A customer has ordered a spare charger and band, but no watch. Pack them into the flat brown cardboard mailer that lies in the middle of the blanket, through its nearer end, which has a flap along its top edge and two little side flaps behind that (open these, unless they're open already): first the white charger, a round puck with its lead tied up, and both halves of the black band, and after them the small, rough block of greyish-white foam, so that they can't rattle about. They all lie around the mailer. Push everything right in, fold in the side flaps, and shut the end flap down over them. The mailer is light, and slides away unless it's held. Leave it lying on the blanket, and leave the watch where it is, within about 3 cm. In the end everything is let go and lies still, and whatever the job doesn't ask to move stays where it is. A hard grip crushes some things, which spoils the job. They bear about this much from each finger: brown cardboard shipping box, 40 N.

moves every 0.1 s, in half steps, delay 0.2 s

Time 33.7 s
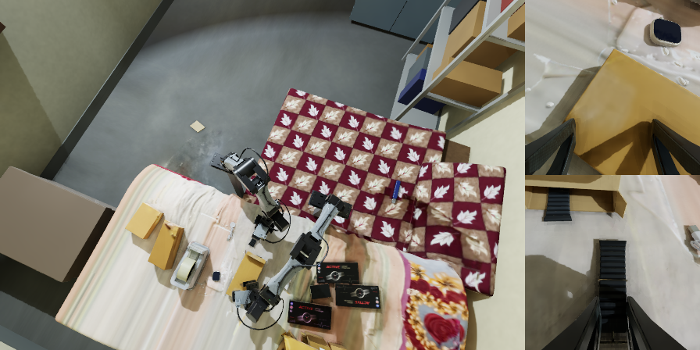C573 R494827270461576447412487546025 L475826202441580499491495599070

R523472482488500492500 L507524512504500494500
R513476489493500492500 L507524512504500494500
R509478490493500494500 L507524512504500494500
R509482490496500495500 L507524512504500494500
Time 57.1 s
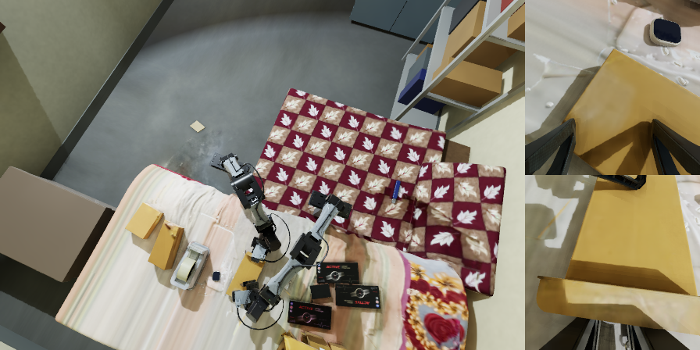C573 R495828241476568430405498531030 L475826202441580499491495599071

R505514502 L506524510504500494500
R505514502 L506524510504500494500
R503510503 L506524510504500494500
R511494513500498500500 L506524510504500494500
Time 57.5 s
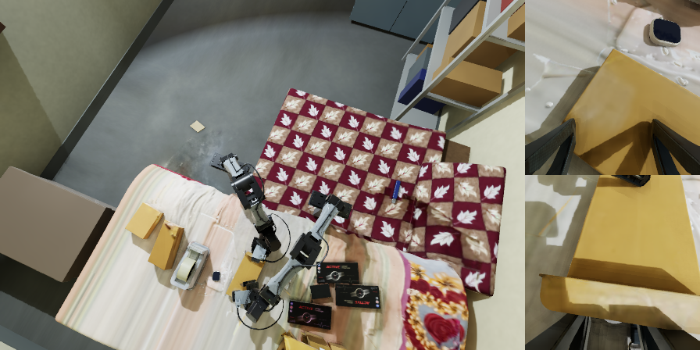C573 R495829241477568431404498530044 L475826202441580499491495599071

R519480522 L506524510504500494500
R525472542491510504500 L506524510504500494500
R529462557485522506500 L506524510504500494500
R526464572481526507494 L506524510504500494500
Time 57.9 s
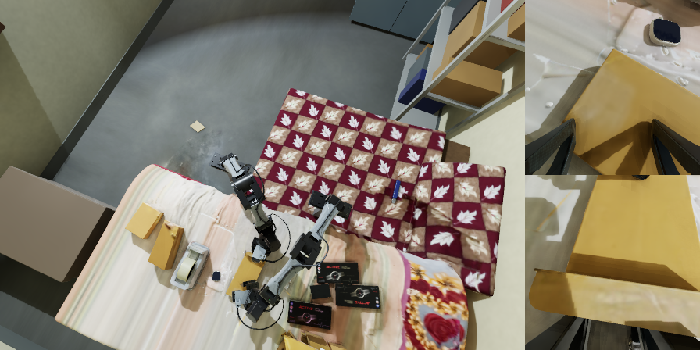C573 R495830242477569432404498529044 L475826202441580499491495599071

R513468566478528504494 L506524510504500494500
R497470548479526502493 L506524510504500494500
R487478533481524501488 L506524510504500494500
R485486527484518502490 L506524510504500494500
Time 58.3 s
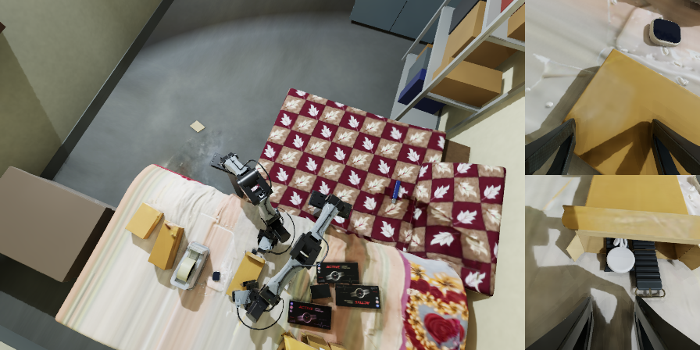C573 R500830252469566431407494536038 L475826202441580499491495599071

R487492527486514503500 L506524510504500494500
R487500522491510504500 L506524510504500494500
R489506515493506503500 L506524510504500494500
R486512514495504504500 L506524510504500494500
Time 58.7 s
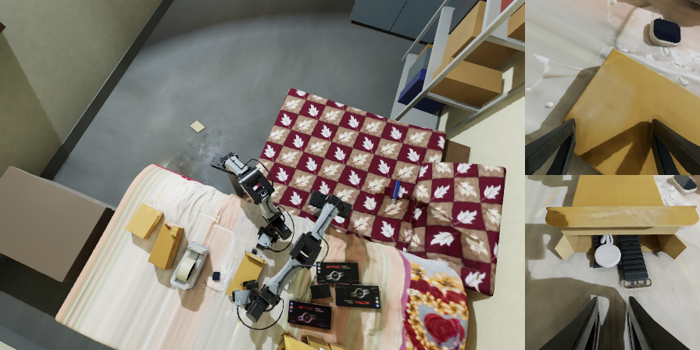C573 R499829254464562430410497544028 L475826202441580499491495599071

R482518515498504507500 L506524510504500494500
R480520514501504508500 L506524510504500494500
R480516510498502507500 L506524510504500494500
R485512510498502505500 L506524510504500494500
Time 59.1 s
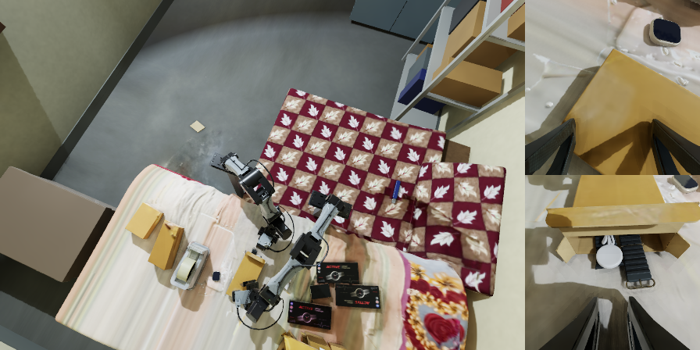C573 R499830253464561429411499545027 L475826202441580499491495599071

R484512515501502508500 L506524510504500494500
R481512518503502507500 L506524510504500494500
R483512517503502507500 L506524510504500494500
R483512517503502507500 L506524510504500494500
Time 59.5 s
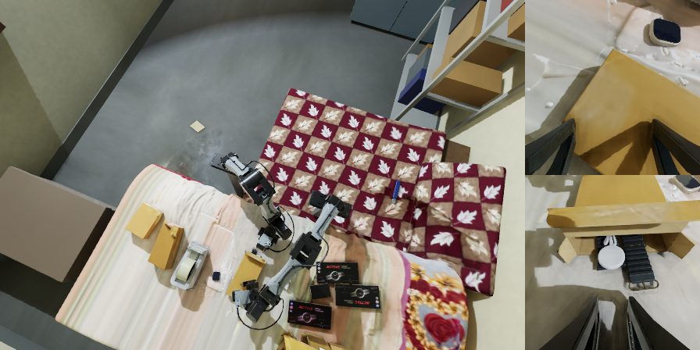C573 R500830252464560428411501545027 L475826202441580499491495599071

R483512517503502507500 L506524510504500494500
R483512517503502507500 L506524510504500494500
R486512514504502505500 L506524510504500494500
R492510512 L506524510504500494500
R495510510 L506524510504500494500
R497510508 L506524510504500494500
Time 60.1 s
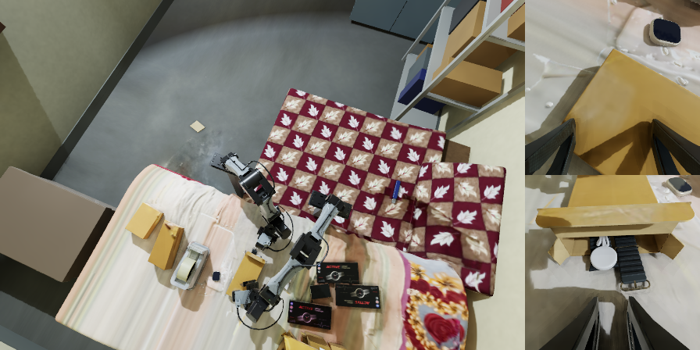C573 R498830253462558428411499546027 L475826202441580499491495599071

R498510507 L506524510504500494500
R500510506 L506524510504500494500
R502508506 L506524510504500494500
R501508504 L506524510504500494500
R501508504 L506524510504500494500
R501508504 L506524510504500494500
R501508504 L506524510504500494500
R501506504 L506524510504500494500
R501506504 L506524510504500494500
R501506504 L506524510504500494500
R501506504 L506524510504500494500
R501506504 L506524510504500494500
R501506504 L506524510504500494500
R501506504 L506524510504500494500
R501506504 L506524510504500494500
R494508496502496499500 L506524510504500494500
R486510491504494499500 L506524510504500494500
R480514482506494500500 L506524510504500494500
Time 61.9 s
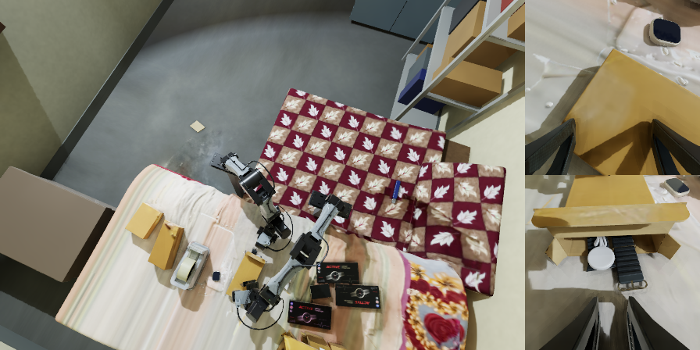C573 R497830253461558428411498546027 L475826202441580499491495599071

R476514471508496499500 L506524510504500494500
R473514463507496497500 L506524510504500494500
R478514459506496498500 L506524510504500494500
R483514455506496498500 L506524510504500494500
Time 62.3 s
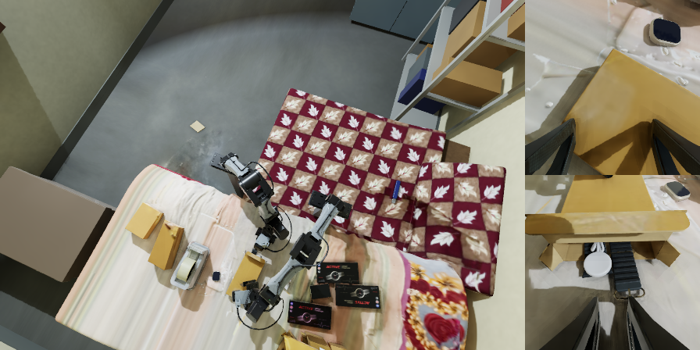C573 R495831252462558428411497545027 L475826202441580499491495599071

R487514456504496499500 L506524510504500494500
R488512459504494500500 L506524510504500494500
R490508463506494500500 L506524510504500494500
R491506465506494500500 L506524510504500494500
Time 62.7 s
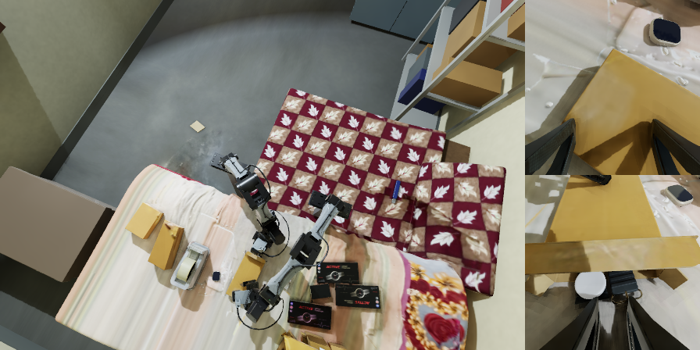C573 R492831246462558428411499546027 L475826202441580499491495599071

R493504464504494500500 L506524510504500494500
R495504472504494500500 L506524510504500494500
R498502477503494501500 L506524510504500494500
R498502479 L506524510504500494500
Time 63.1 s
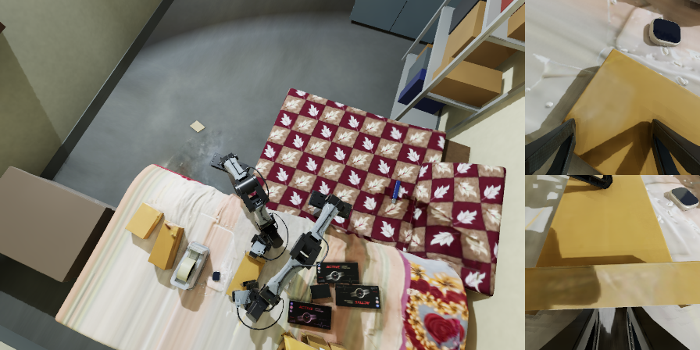C573 R490831243462559428411498546027 L475826202441580499491495599071

R499504481 L506524510504500494500
R505494492506496498500 L506524510504500494500
R513484501507496497500 L506524510504500494500
R522474513509496495500 L506524510504500494500
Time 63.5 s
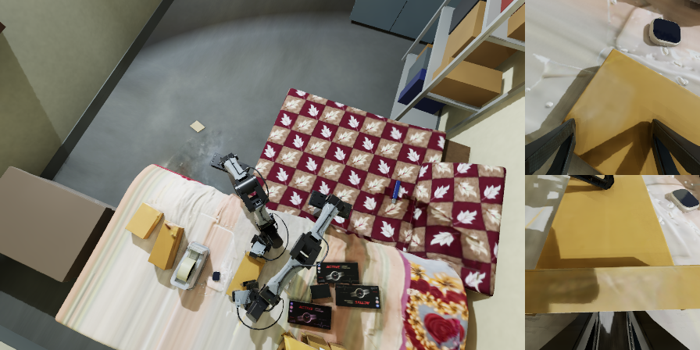C573 R490831243462559428411497545027 L475826202441580499491495599071

R526468522508496493500 L506524510504500494500
R530466521503496490500 L506524510504500494500
R535464519498496490500 L506524510504500494500
R538462515496496491500 L506524510504500494500
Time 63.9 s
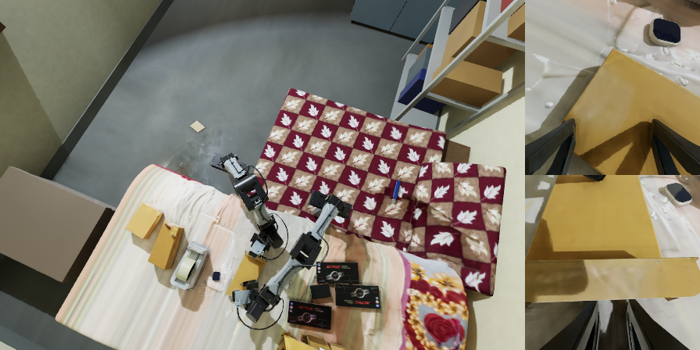C573 R489831246461563433412494546027 L475826202441580499491495599071

R539460511495494491500 L506524510504500494500
R537458507495494491500 L506524510504500494500
R536458505495494491500 L506524510504500494500
R536456499493494492500 L506524510504500494500
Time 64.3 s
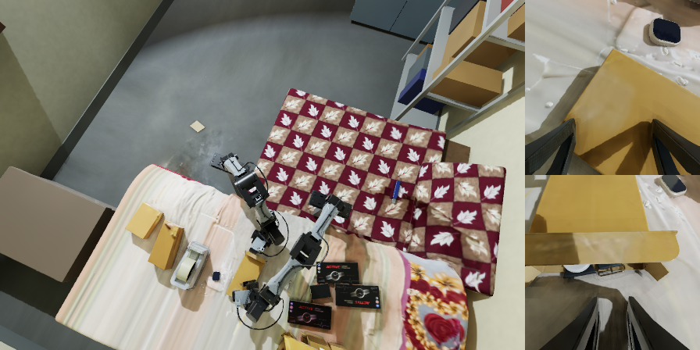C573 R490831251461565435412493547027 L475826202441580499491495599071

R535456497491494493500 L506524510504500494500
R535454497491496493500 L506524510504500494500
R535454495491496493500 L506524510504500494500
R532454490491494493500 L506524510504500494500
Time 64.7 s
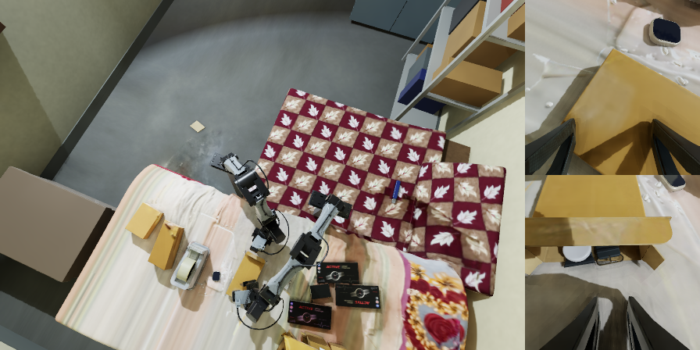C573 R491831253462567436412493546027 L475826202441580499491495599071

R531456486491494493500 L506522510504500494500
R530456484489494494500 L506522510504500494500
R530454484489494494500 L506522510504500494500
R530456484491494493500 L506522510504500494500
R526458484489496494500 L506522510504500494500
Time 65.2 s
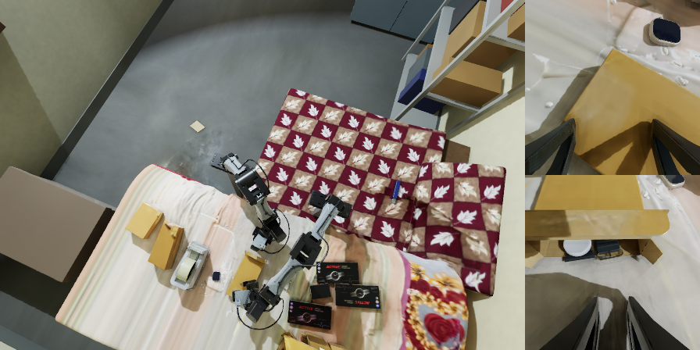C573 R492830255462567437411493546027 L475826202441580499491495599071

R515458479488500496500 L506522510504500494500
R505464481489502498500 L506524510504500494500
R502476482491502499500 L506522510504500494500
R499484487494502502500 L506522510504500494500
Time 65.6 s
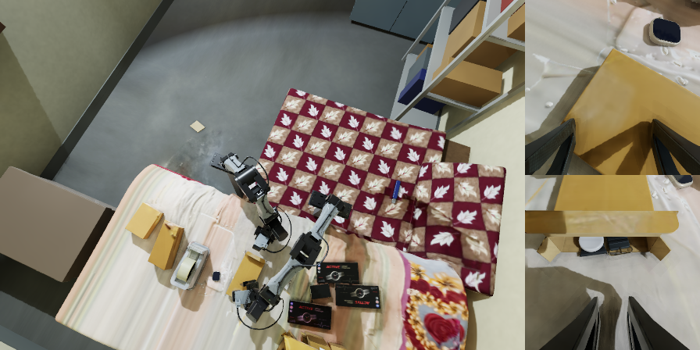C573 R496828255466568435410496543027 L475826202441580499491495599071

R498488488494502502500 L506522510504500494500
R498490490494502502500 L506522510504500494500
R500490489 L506522510504500494500
R501494491 L506522510504500494500
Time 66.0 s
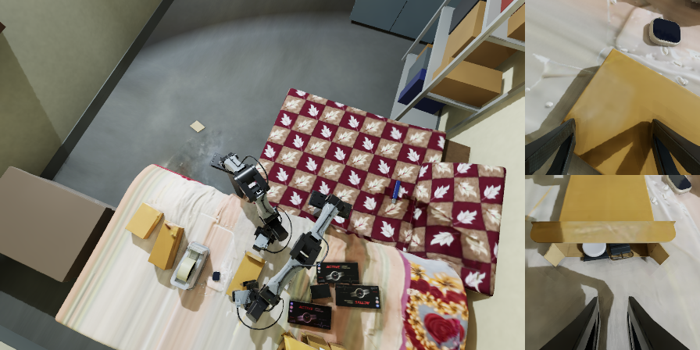C573 R496827254466567434410496543027 L475826202441580499491495599071

R502496493 L506522510504500494500
L506522510504500494500
L506524510504500494500
L506524510504500494500
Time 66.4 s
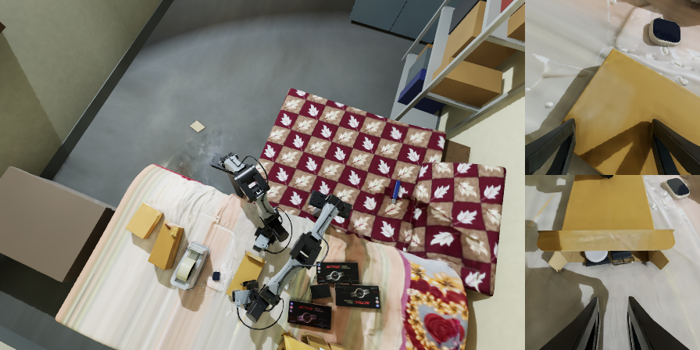C573 R496825253465566433410496544027 L475826202441580499491495599071

L505502507504500494500
L503480503504500494500
L506456498
L505434485
R494482502504492499500 L528414483495492504500
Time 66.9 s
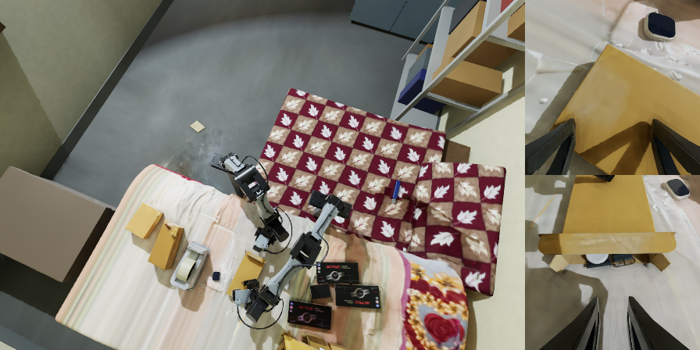C573 R496825253465566433410497544027 L477826204444583502492492599071

R490464502505484496500 L548392481490488508500
R485438506510472494500 L565398485485474512500
R472432511515464494500 L567402474477460518500
R476460516516468498500 L546404458477462518500
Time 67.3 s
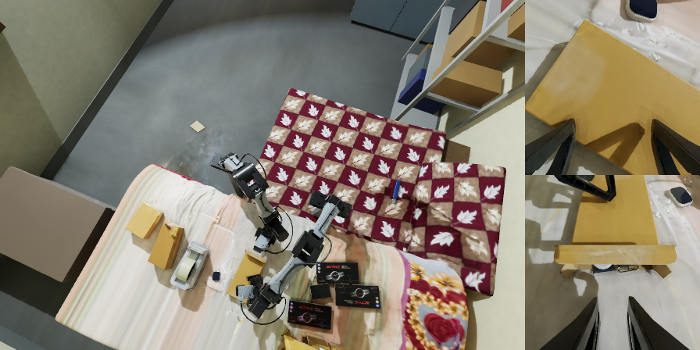C573 R496820252469565431408499540027 L483825211449586508491486599071

R480480508519464499500 L545406461479458517505
R482494503523458498500 L547410462475454518505
R480502504521464498500 L541412462479460517500
R480508486519460499508 L546414458477456518500
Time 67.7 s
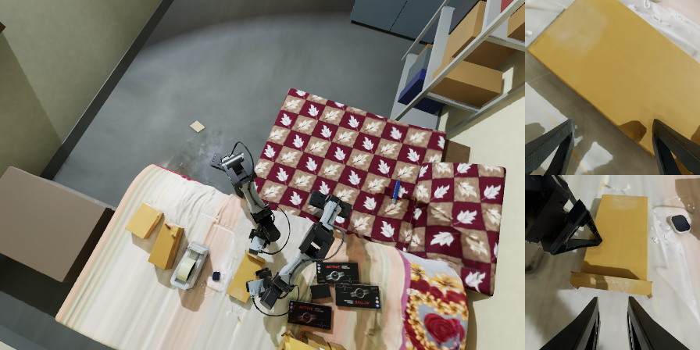C573 R493808249480567429404501527027 L494825215448585496476490597074

R481520473519454499508 L552416458473450519500
R486522475516460498505 L544418459477458518500
R490522457514460497509 L543420457477456518500
R494530446514456497509 L545420455475454518500
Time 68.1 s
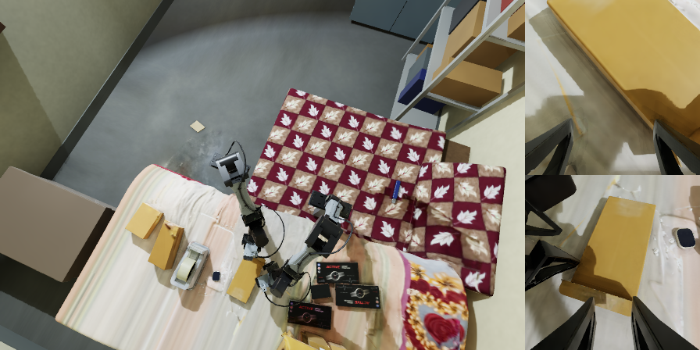C573 R486806245491572431401499513034 L505825220450585484459493591075

R494538451516458496500 L543422457477456518500
R486550454518458497508 L547422456475454518506
R489552451518454497508 L552424456472452517506
R495546455516458496500 L546426458474456516500
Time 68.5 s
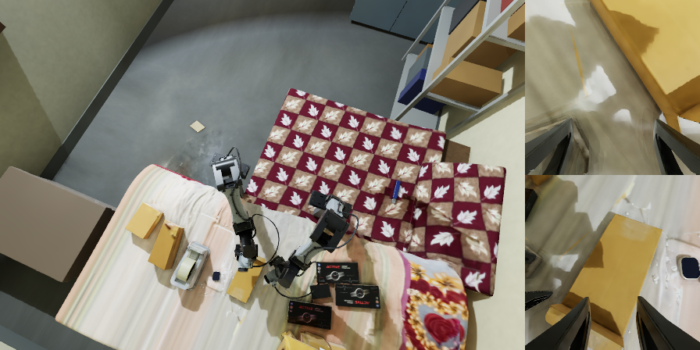C573 R482805234501573431400500498045 L514826224453584472444496583077

R493544454516456496509 L545428457474456516500
R491544450515454494509 L547430456473454519500
R493544454512458493500 L542430454475458518500
R492544458512458493509 L532432451476462516500
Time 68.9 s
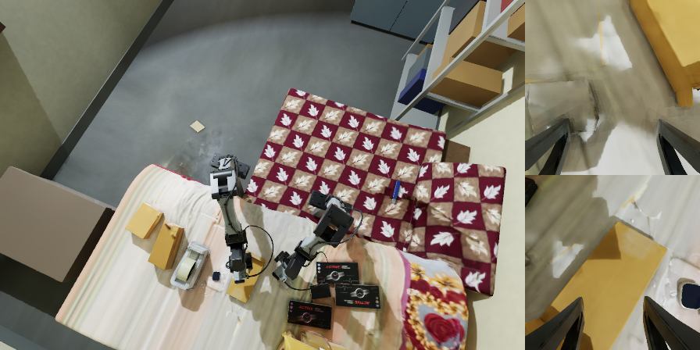C573 R478807223511576436402499481056 L524826228458582461430498572080

R496546463514460492509 L518428446474468516500
R501542463512462491500 L510426443472474517500
R500542472509468490500 L506426444475478518500
R505540490507476491500 L499426442475482518500
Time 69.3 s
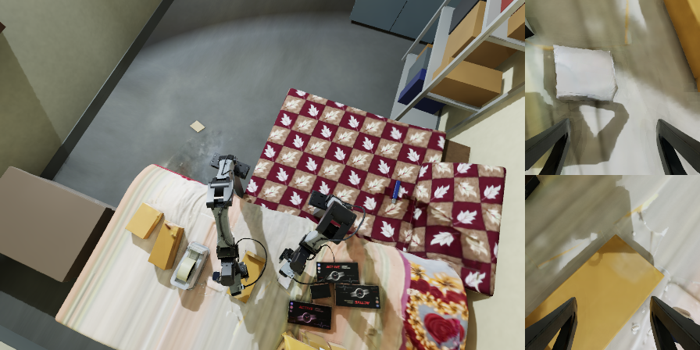C573 R474809213521579442406500466066 L531826230465582455421500561080

R507540495509478490505 L494426440475484518500
R507542497512480491505 L491426439474486516500
R504542494512482491500 L492428441476486516500
R500544496510484492500 L490426442476488516500
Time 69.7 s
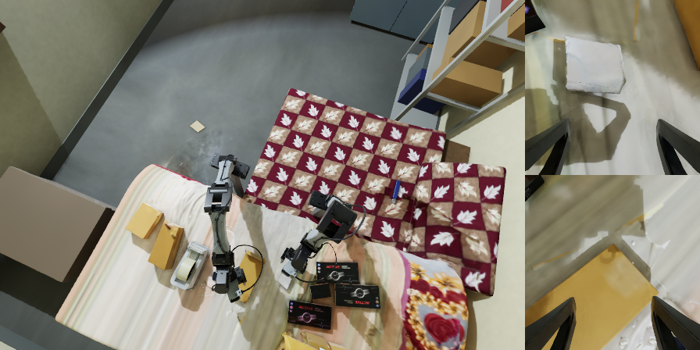C573 R473809209527579445410500457070 L534827231467581452418500558080

R501544497510486492500 L489426440475488518500
R503542503511488489500 L488426440475488518500
R503544503511488489500 L488428440477488518500
R503544501511488489500 L488428440476490516500
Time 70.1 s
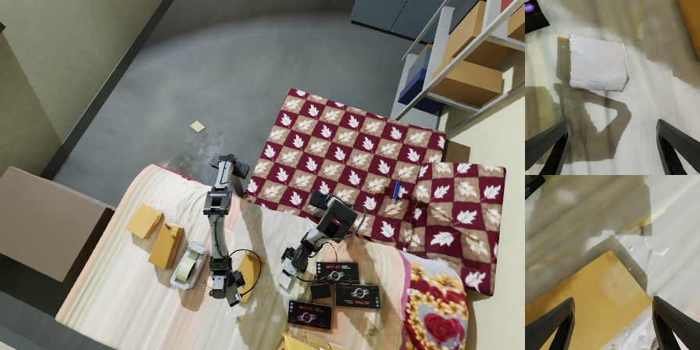C573 R472810205529579447412500452071 L534826231467581451418501557080

R504544505511488489500 L485428439476490516500
R506544510511492489500 L486438448480492514500
R508542514511492489500 L487458462487496510500
R508542516512494491500 L491474476491498505500
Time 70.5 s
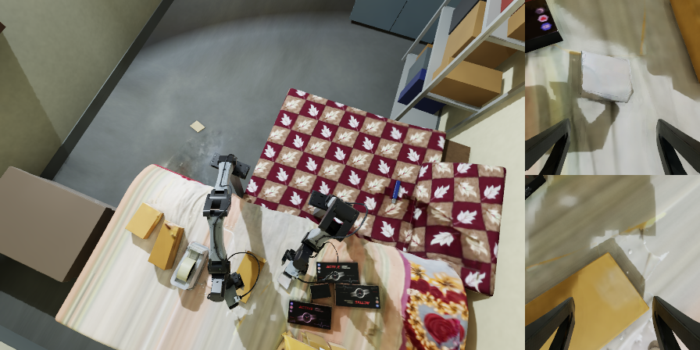C573 R471810203531579448414501450071 L534822227466577446416501554080

R508542516510494492500 L493486488
R508544516512494491500 L495492493
R506540515510496492500 L497494497
R504526509506498493500 L497496497
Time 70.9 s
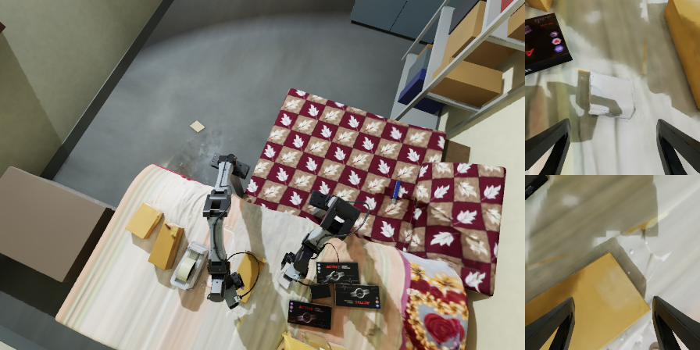C573 R471811204533580449414502448071 L533818224465574442415501552080

R501506504
hold
hold
hold
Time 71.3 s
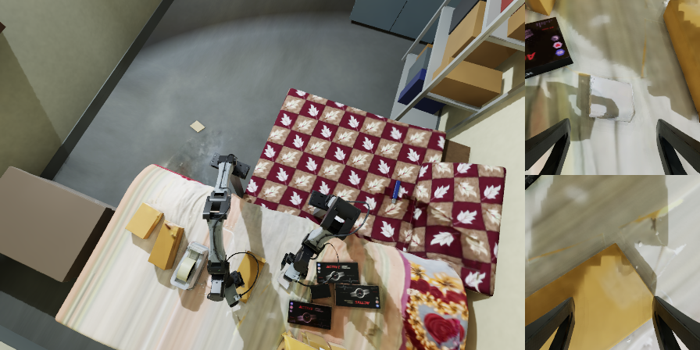C573 R472815205536580453415507447071 L533817223465573442415501552080

hold
R499528503503500501500 L498518494
R499552503505500502500 L496530489497502499500
R498560505507500502500 L497538493
R498560511507500502500 L504562500505504492500
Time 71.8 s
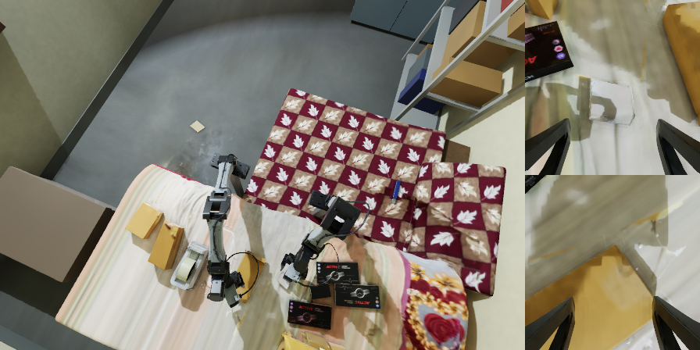C573 R472815205536580452415507447071 L532816222463571440415500552080

R498542507 L503564497505504492500
R498526507 L503558497503504492500
R497532514 L506550504506504493500
R496540519 L507546506506504493500
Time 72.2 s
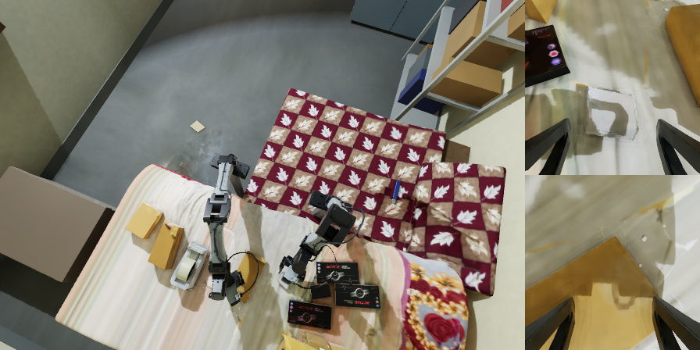C573 R472822205536580453415507447071 L530821219463569438415501553080

R496536519 L507540508506504493500
R498532516 L506540510506504493500
R497532514 L506538510506504493500
R496534517 L506542510507504495500
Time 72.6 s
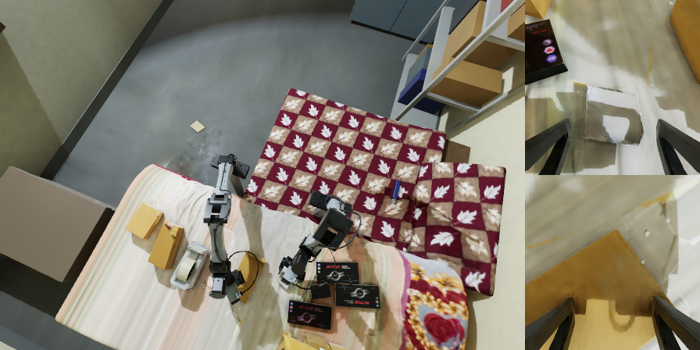C573 R472825206536580453415507447071 L530824218463570438415502553080

R496534517 L506538510507504495500
R496532519507500502500 L507540512507504495500
R498530518508500503500 L507542512507504495500
R498530518508500503500 L507540512507504495500
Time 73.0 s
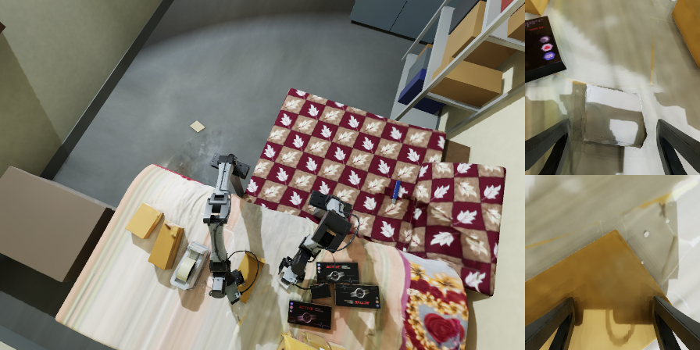C573 R472825206537580452416506447071 L530825218463569438415502553080

R498530518508500503500 L508538514507504495500
R498530518508500503500 L506530515507504495500
R498530518507500502500 L506530515507504495500
R498528518507500502500 L508530516507504495500
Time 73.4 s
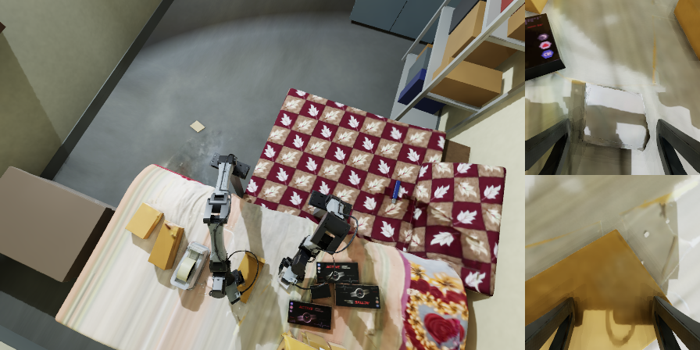C573 R472825206537580452416506446071 L530827217463569438415502553080

R498528518509502501500 L507530517509504495500
R498528518509502501500 L506526515507502495500
R498528518509502501500 L504516509
R498528518509502501500 L501510508
